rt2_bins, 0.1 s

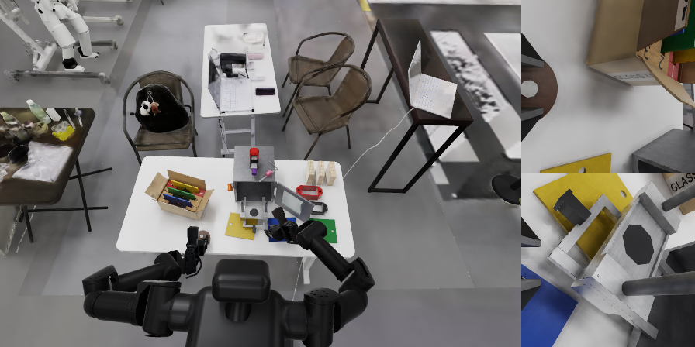R 456 -88 23, 34 56 -76, 70 -69 -19, 32. L 385 246 48, 76 0 -65, 0 -100 0, 40. Camera -106 -48 1380, 56 2 -83, 6 -100 2

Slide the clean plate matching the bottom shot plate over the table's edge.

0 121 129 128 128 128 128 180 124 129 135 128 128 128 160
